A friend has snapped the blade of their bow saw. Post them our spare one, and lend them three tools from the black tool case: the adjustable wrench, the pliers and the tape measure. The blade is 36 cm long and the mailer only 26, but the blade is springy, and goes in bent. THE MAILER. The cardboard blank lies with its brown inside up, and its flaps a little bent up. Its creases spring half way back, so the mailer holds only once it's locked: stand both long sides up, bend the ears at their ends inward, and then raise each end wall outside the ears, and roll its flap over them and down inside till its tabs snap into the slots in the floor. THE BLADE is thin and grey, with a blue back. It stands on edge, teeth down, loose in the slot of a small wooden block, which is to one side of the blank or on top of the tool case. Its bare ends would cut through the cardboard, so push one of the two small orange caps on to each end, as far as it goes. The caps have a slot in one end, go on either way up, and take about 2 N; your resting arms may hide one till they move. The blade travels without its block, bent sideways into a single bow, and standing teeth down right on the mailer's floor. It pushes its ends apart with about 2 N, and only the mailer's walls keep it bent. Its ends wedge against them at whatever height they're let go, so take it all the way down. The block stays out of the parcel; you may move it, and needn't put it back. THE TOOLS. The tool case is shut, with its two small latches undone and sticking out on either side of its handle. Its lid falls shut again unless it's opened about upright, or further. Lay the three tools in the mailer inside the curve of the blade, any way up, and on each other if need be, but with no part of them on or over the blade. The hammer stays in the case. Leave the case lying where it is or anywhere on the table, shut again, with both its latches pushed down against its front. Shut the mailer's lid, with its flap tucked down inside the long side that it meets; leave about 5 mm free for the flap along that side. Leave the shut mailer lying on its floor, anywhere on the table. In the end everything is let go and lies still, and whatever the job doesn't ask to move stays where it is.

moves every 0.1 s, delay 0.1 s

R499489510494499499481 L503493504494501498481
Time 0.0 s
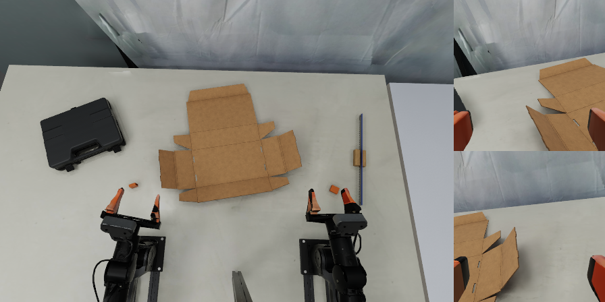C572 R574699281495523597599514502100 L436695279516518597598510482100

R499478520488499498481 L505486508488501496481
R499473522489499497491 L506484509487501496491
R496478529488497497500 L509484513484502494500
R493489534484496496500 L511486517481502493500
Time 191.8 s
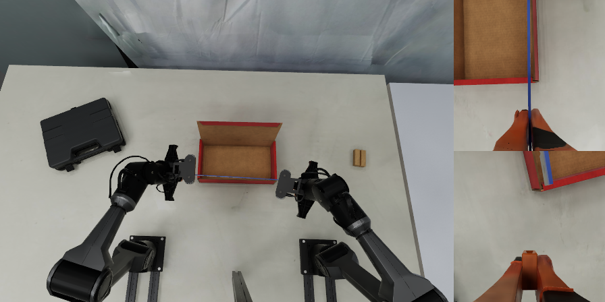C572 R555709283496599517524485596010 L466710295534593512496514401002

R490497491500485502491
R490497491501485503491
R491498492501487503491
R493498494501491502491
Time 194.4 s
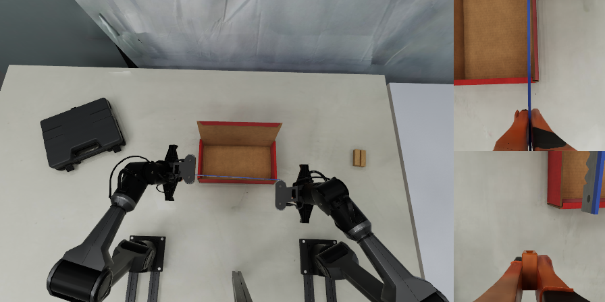C572 R551709280491598515503485599010 L466710295534593512496514401002

R496493520
R497494515
R497495513
R497496512
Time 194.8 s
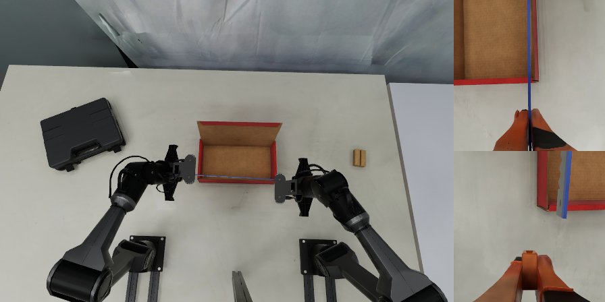C572 R551708285491598515503485599010 L466710295534593512496514401002

R497496512
R498496511
R498496511
R498495511
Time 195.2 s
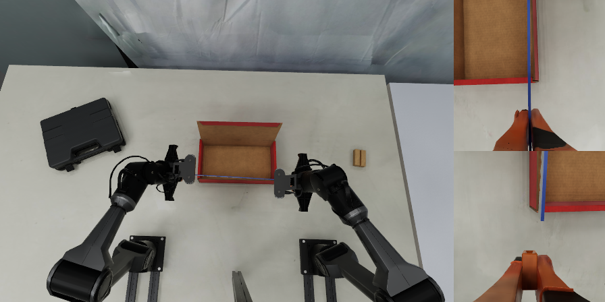C572 R551707288491598515503485599010 L466710295534593512496514401002

R498495510
R498496507
R498497504
R498498502
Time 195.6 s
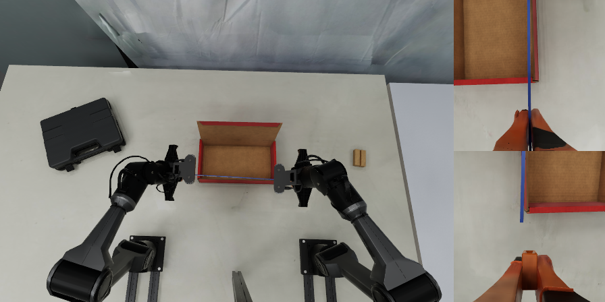C572 R550707291491598516503484599010 L466710295534593512496514401002

R498498502
R498498501
R499498501
R499498501
R498498501
R498498501
R498498501
R498498501
R498498501
R499498501
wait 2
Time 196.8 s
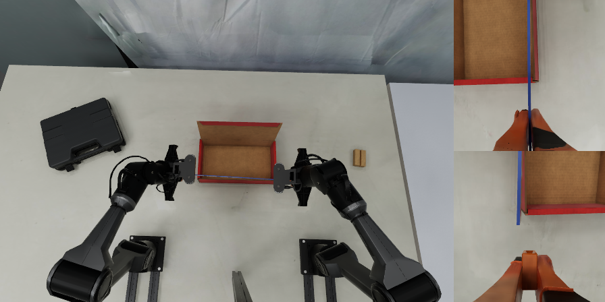C572 R550706292490598516503484599010 L466710295534593512496514401002

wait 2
R496498498
R494496496499501499491
R492495495
R495497497
R496498497500502498491
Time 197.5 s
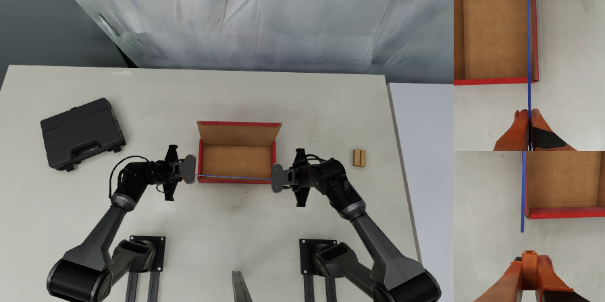C572 R548705290489598515504486599010 L466710295534593512496514401002

R495497497500502498491
R494496497501503498491
R495496497501503498491
R497498498
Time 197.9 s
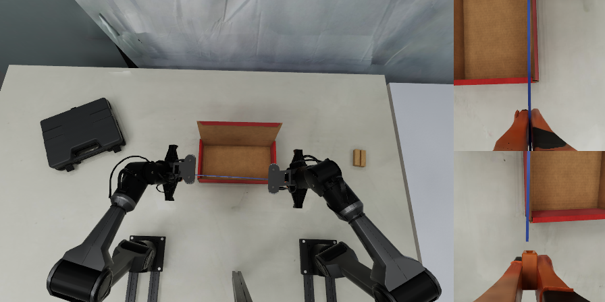C572 R546704289491598515506485599010 L466710295534593512496514401002

hold
hold
hold
hold
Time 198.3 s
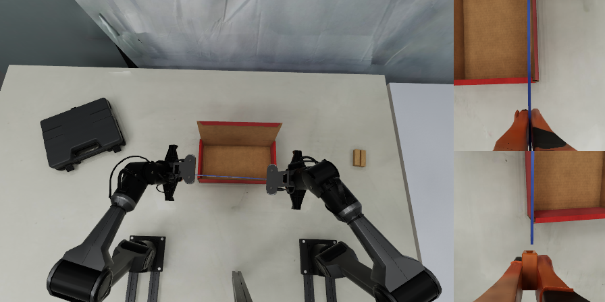C572 R546704289492599514506486599010 L466710295534593512496514401002

hold
hold
hold
hold
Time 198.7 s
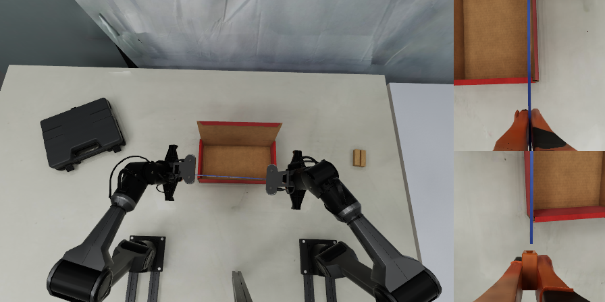C572 R546704289493599515507486599010 L466710295534593512496514401002

R497500501
R493501502
R493501502
R494502502
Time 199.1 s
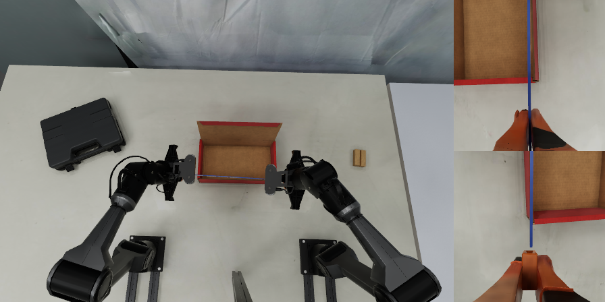C572 R545704289493599515506485599010 L466710295534593512496514401002

R496504502
R497506503
R498507503
R498507503
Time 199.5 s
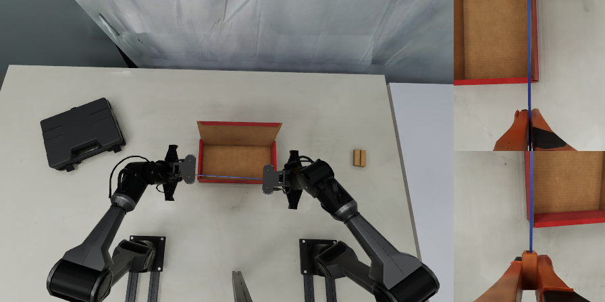C572 R543704289493599515507485599010 L466710295534593512496514401002

R498507502500499505491
R497507501501498510491
R495505501501496515491
R494502500502496519491
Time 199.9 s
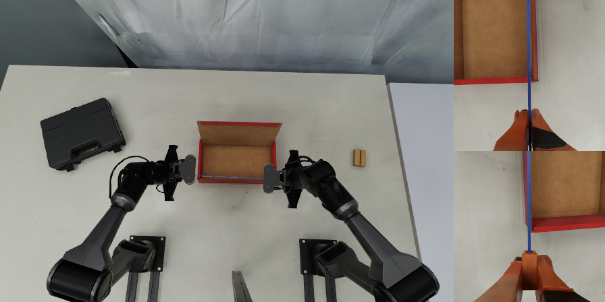C572 R543706290485598515506486599010 L466710295534593512496514401002

R493500500502496520491
R492499500502496520491
R494498501502497514491
R496498501503498508491
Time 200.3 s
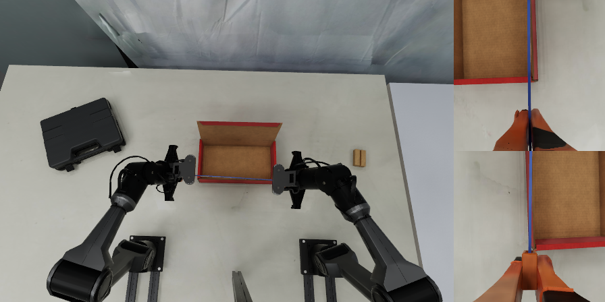C572 R541706289465593514505487599010 L466710295534593512496514401002

R498498501502500504491
hold
hold
hold
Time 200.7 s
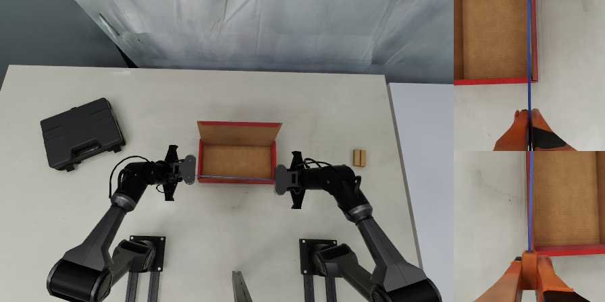C572 R541706289463592514505487599010 L466710295534593512496514401002

hold
hold
hold
hold
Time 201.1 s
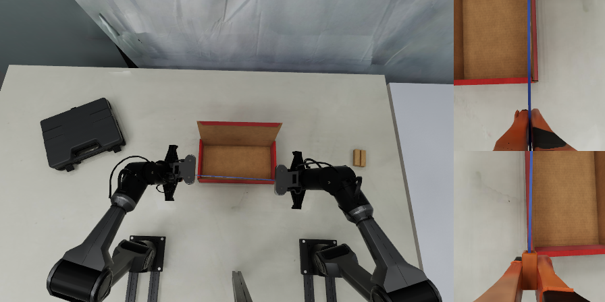C572 R541706289462591515506486599010 L466710295534593512496514401002

hold
hold
R497500501500500500509
R495501501
R491501501500500502500
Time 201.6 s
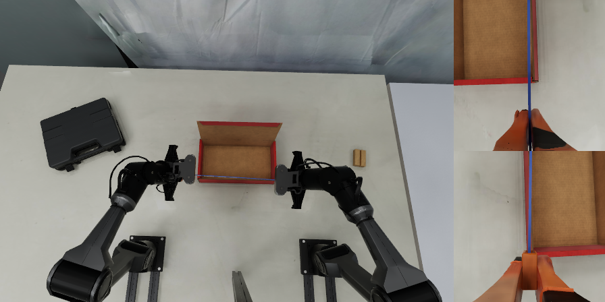C572 R541706290462591515506486599011 L466710295534593512496514401002

R488501501500499504500
R486502501500499504500
R484501501500499504500
R486501500500499503500
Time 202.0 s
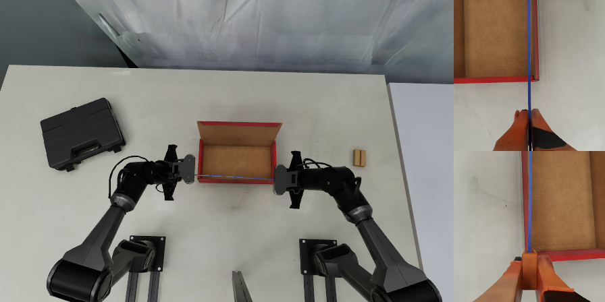C572 R538706290460590517506485599011 L465710295534593513497514401002

R489501500
R491500500
R495499500
R498499499499500500500
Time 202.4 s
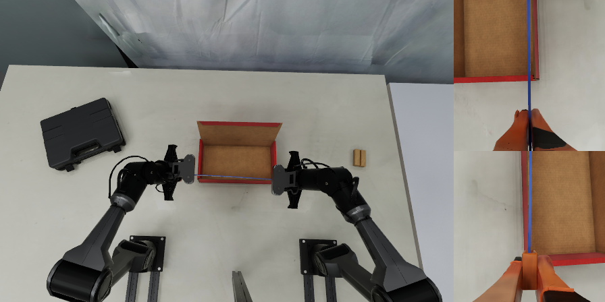C572 R538707290460590517506484599011 L465710295534593513496515401002

R501499499498500499500
hold
R500499499499500499520
R499499499499500499520
R499499499499500499510
L498501501
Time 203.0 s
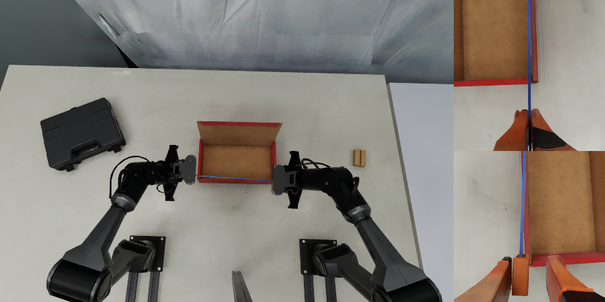C572 R538707290460590517506485599030 L466710295534593512496514401002

L498501501
L498501501
L498501501
L498501501
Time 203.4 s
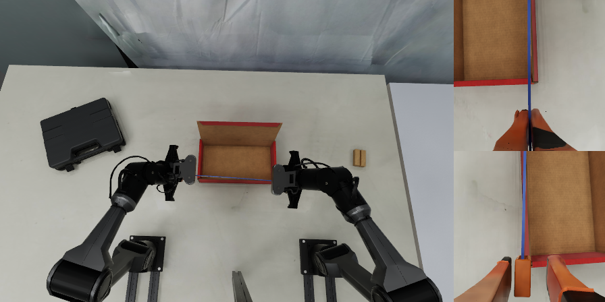C572 R538706290460590517506484599030 L466710295534593512496514401002

L498501501
L498501501
L498501501
hold
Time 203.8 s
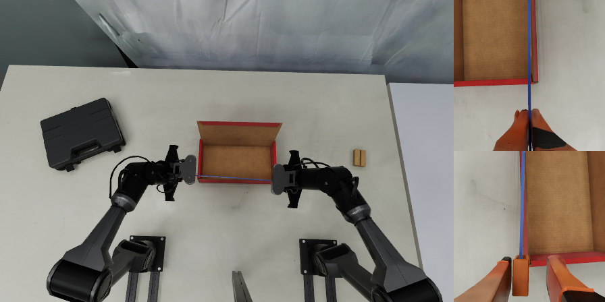C572 R538706291461590517506484599030 L466710295534593512496514401002

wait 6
R490501500499500498500
R480501500499501496500
R473501501500502495500
R471500503500502495500
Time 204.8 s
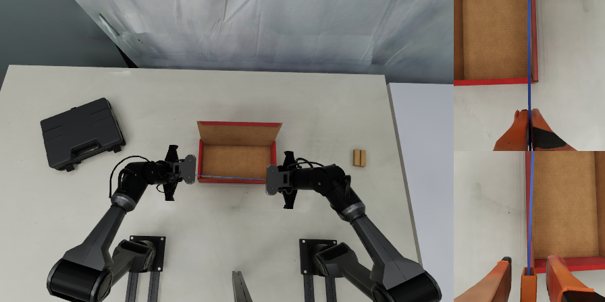C572 R533707289465593514504487599030 L466710295534593512496514401002

R470500505501503495500
R470500506502503495500
R480500505502502497500
R491499505502502499500
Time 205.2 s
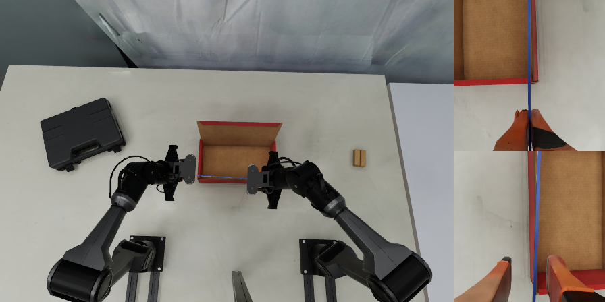C572 R523707289471595514505487599030 L466710295534593512496514401002

R497498504502501500470
R499498504502501501470
R499499504502501501486
R499499503
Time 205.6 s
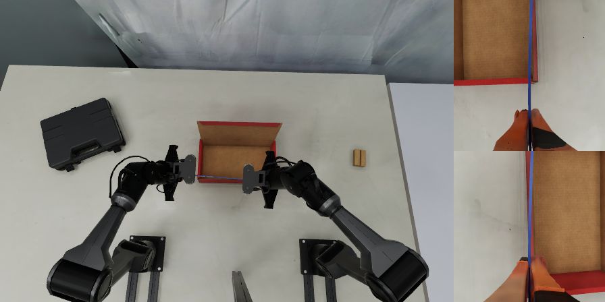C572 R523707290472595514506487599002 L466710295534593512496514401002

R499499503
R499499503
R499499503
R499499503
R502501508502507502499 L503501504500493499499
R504504513503513503499 L506503508501486498499
R506506516504517504499 L508505512502480497499
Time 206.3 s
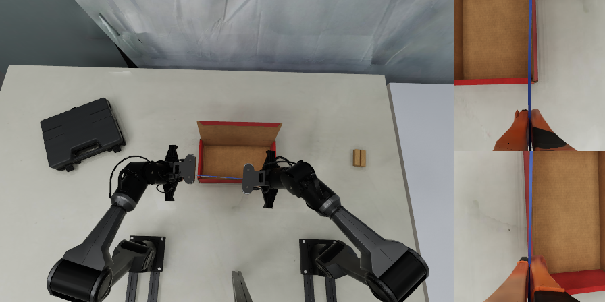C572 R523708291472595517511486598002 L466710296534593513502514401002

R507507517504519505499 L510506513502479496499
R507506517504520505499 L511506513503479496499
R507506517504520505499 L512505514503478496499
R507506517504520506499 L513505514503478495499
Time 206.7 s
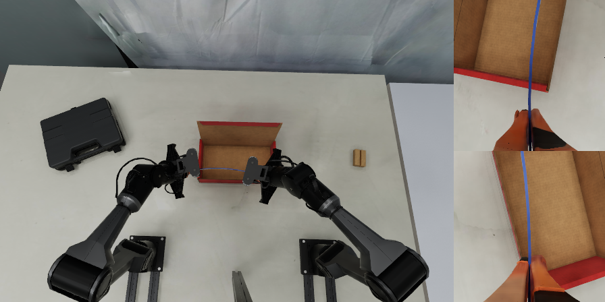C572 R525710296473593526533484593002 L469713300532592523525515404002

R507506517504520506499 L513505515503478495499
R506506517504521506499 L513505514503478495499
R505505518504521507499 L513505514503478495499
R504506518504521507499 L513505515504478495499
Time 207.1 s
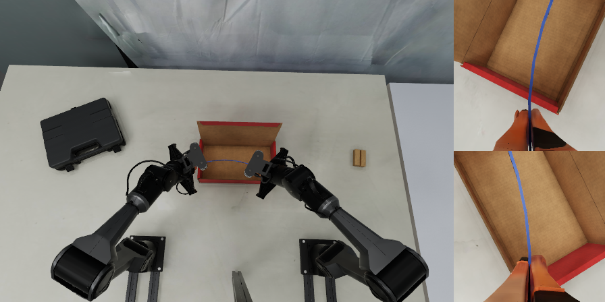C572 R528713301476590535553482583002 L473715304529590531548515413002

R504506517504521507499 L512504515504478495499
R503505517503521507499 L513504516504478495499
R504505516503521507499 L513504516503478495499
R504506516503521507499 L513505516503479494499
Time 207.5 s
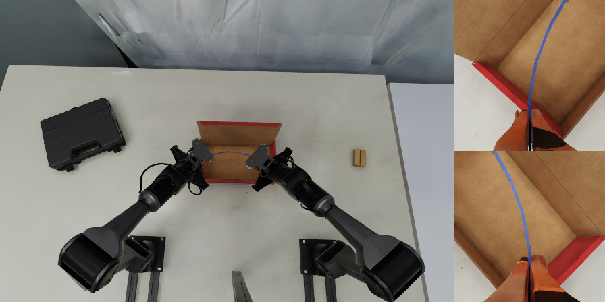C572 R529715306479588544570482569002 L477717308523588541569515429002

R504506515502522508499 L513505515503479495499
R504506514502520508499 L513504513503480495499
R503505512502518507499 L511503512503482495499
R502505509501516507499 L508503510502485497499
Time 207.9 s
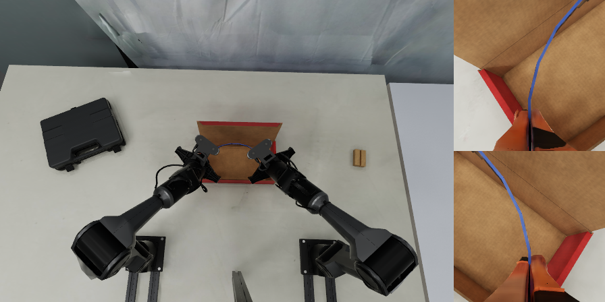C572 R530717311484585550582484555002 L481719312519586547582513444002

R501503505500512505499 L505501506501490498499
R501503504500510505499 L504500505501492498499
R501503504500510505499 L504500505501491498499
R501503506500512506499 L506500507502490497499
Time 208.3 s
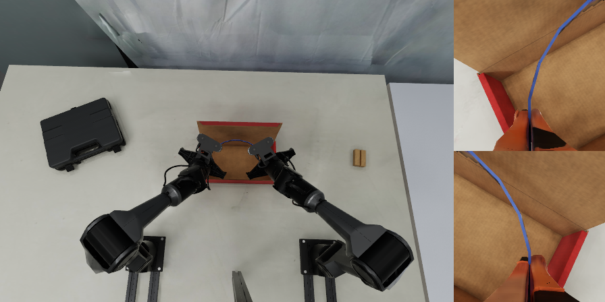C572 R530718313487584553588486545002 L484720314515585550588511454002

R501503506500512506499 L506500507502489497499
R501502506500511505499 L504500506502490498499
R501500504500508505499 L502498505501493498499
R501500502500506504499 L501497503501496499499
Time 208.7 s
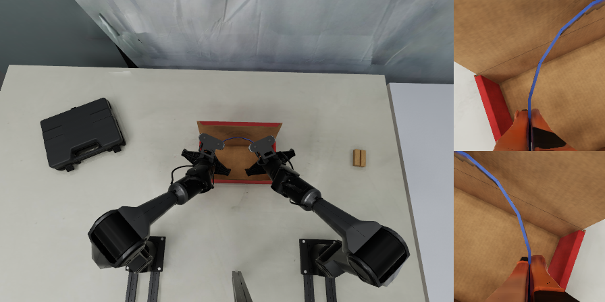C572 R530719315489583555592487537002 L486721315513584552592510461002

R501499501500504503499 L500497502
R501499500499504503499 L499498502
R500499500499504503499 L499498501
R500500500499503503499 L500498501
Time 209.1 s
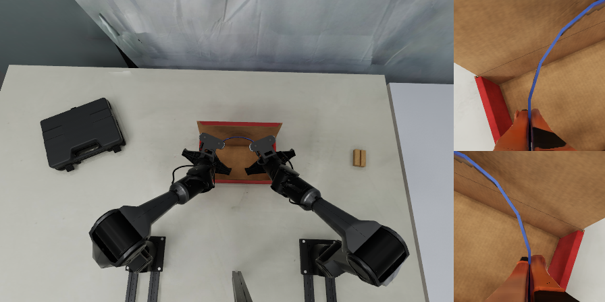C572 R530719315489583555592488537002 L486721316512584552592510462002

R501499500500503502499 L500498501
R501499500500503502499 L500498501
R501499500499503503499 L499498501
R501500500499504503499 L499498501
R501499500499503503499 L499498501
R501499500499504503499
R501499500500504502499
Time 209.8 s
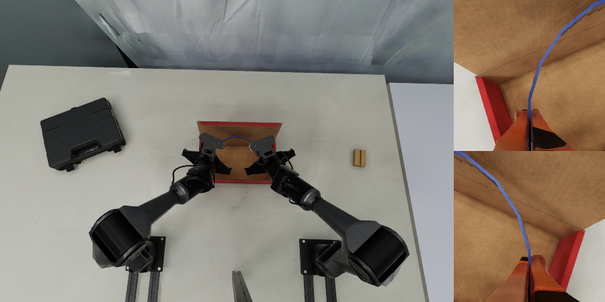C572 R530719315489583555592488537002 L486721316512584552592510462002

R501499500500504503499
R500513502496504503499 L500510503498499499499
R500527504493504503499 L499522504495499499499
R501533504490503502499 L500529504491499499499
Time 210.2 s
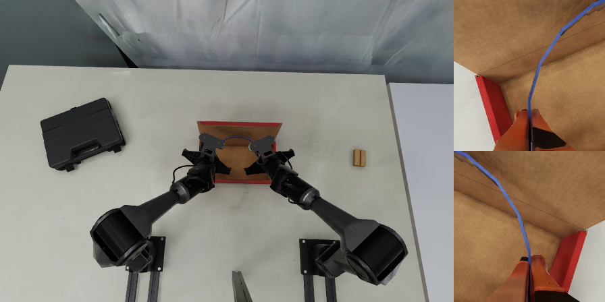C572 R529722316489584553592489537002 L485724316511585551592510463002

R503533501488503502499 L500531502489500499499
R504532499487503501499 L501529501489501499499
R503531499487503501499 L501528500489500499499
R503528500488503501499 L501527501489500499499
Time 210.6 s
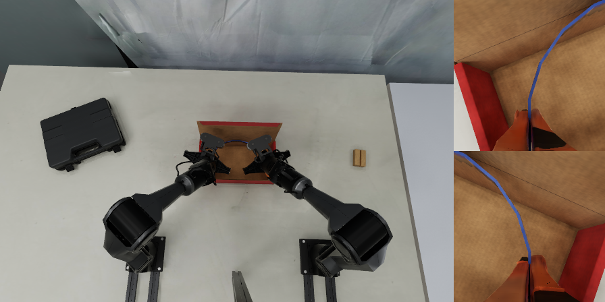C572 R529733316488590541592495538002 L485734316510591539593506463002

R504525499490503501499 L501523501491500499499
R504517499493503501499 L501516501494501499499
R504514499495503501499 L501513501496501499499
R503512501496503501499 L501511502
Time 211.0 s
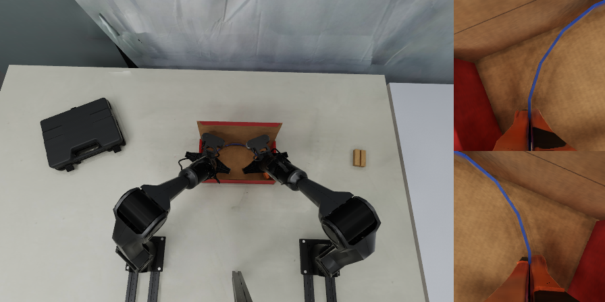C572 R529740315488594533593498537002 L485741315510595531592503462002

R503509501497502500499 L500508502
R504508501 L500508502
R504508500 L501508502
R504509499499503501499 L500508501
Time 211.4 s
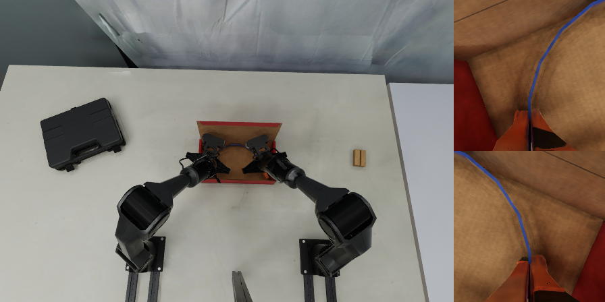C572 R529743315488594532593499538002 L485744315510595529593502463002

R504508499499503501499 L500507501
R504508499499503501499 L500507501
R506507499499500501499 L499506501500504498499
R507507498499496500499 L498507500500508498499
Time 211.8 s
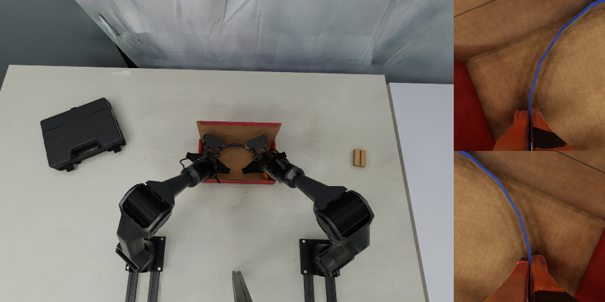C572 R529744316488594532592499539002 L485744316510595530593503462002

R507507498499496500499 L498506500500508498499
R506507497 L497506500499505499499
R505507497 L496506500
R505507496 L496506500
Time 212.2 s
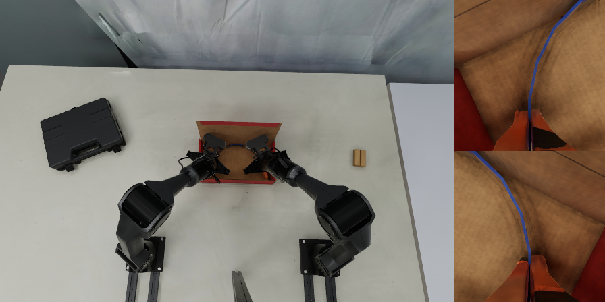C572 R529744316486594531591499542002 L486744316512595529590502456002

R505507496 L496506500
R504507497 L496506500
R504507497 L496506500
R504507496 L496506500
R504507496 L496506500
R504507497 L496506500
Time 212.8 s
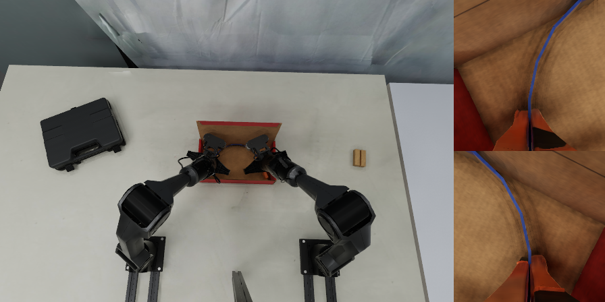C572 R529744316486594531591499542002 L486744316513595529590501456002

R504507497 L496506500
R504507497 L496505500
R505507496 L496505500
R503504498499501500517 L497504500500500500517
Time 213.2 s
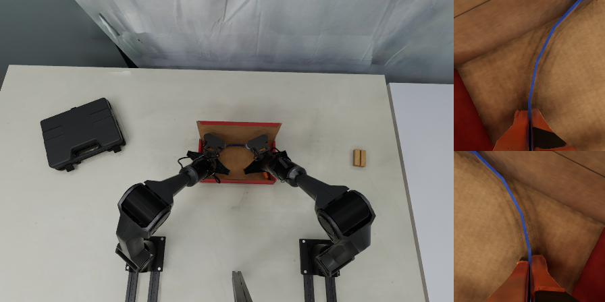C572 R529744316486594531591499542002 L486744316513595529590501455002

R501502499499501500517 L498502500500500500517
R503502499498501500511 L497502499500500500511
R508503500 L493503498
R509503500 L492503498
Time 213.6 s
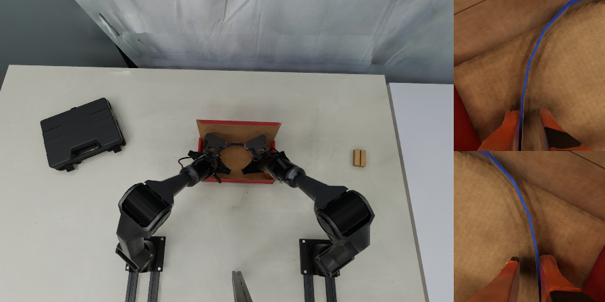C572 R527744316484594532591501542017 L488744316516594530589499455016

R509503500 L492504498498499503500
R509495499 L492496497498499503500
R509488499 L492488498498499503500
R509481499 L492482498
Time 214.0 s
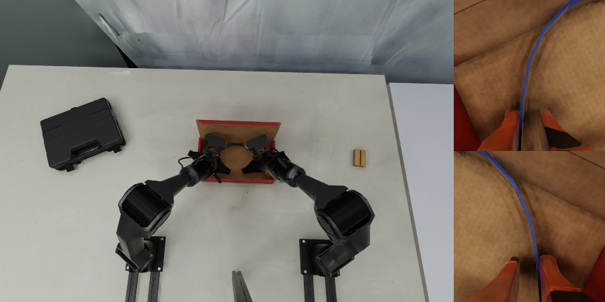C572 R527743316484594531591502541017 L487744316516594529590499456017

R509475500 L493476499
R509466490505500498500 L493465490505500502500
R509458481510500498500 L493457481510500501500
R510454473513500497500 L493452474513500501500
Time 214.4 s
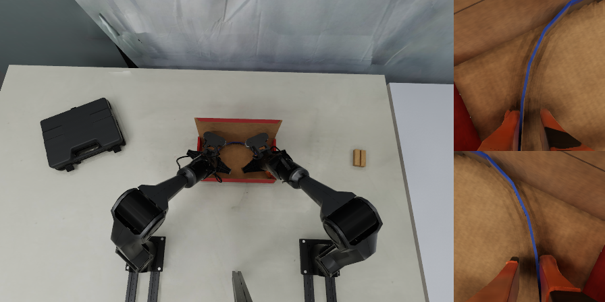C572 R527734314484592535591500542017 L487735314516593533590500456017

R511454471514501497500 L493452471515500502500
R523468480510504498519 L478468483509496503533
R535482490505507500519 L464483495503493504533
R551496495501510498510 L446497503498490507520
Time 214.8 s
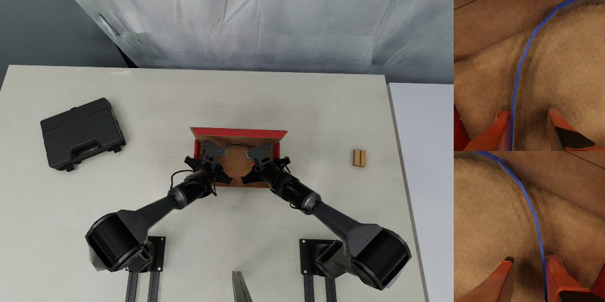C572 R523718308475583550590502543033 L490721308524586545589500454045

R559508493496511492500 L440506503495488511505
R572516490493513488500 L425513501492484515500
R500500500500500500500 L500500500500500500500
R500500500500500500500 L500500500500500500500
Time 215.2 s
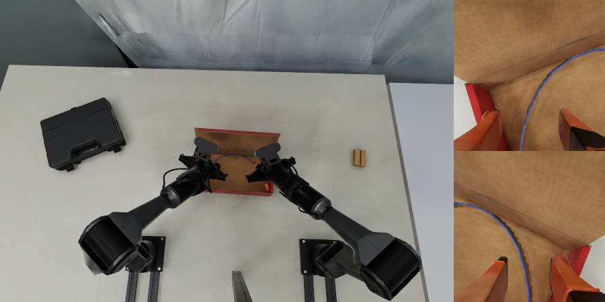C572 R531719308478583551593502537035 L481722310517588545592502461049

R482493502503497504500 L519495498502505496500
R498496503 L507496499
R500497502 L504496500
R500497502 L504496500
